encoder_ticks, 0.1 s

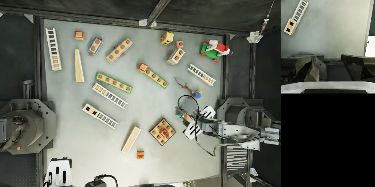R joints -2 -2 38 -2 55 46, 8 -182 58, 1 -1 -100, -69 72 -1, 31. L joints -33 -30 35 0 85 -29, -107 304 198, -5 -1 -100, -100 1 5, 54. Camera 144 198 711, -3 -24 -97, 1 -97 24
2022,2026,2483,2029,2672,2569,31,1677,1707,2443,2044,3014,1718,54

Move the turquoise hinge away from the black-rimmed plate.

2021,2028,2487,2030,2666,2570,0,1677,1707,2443,2044,3014,1718,54
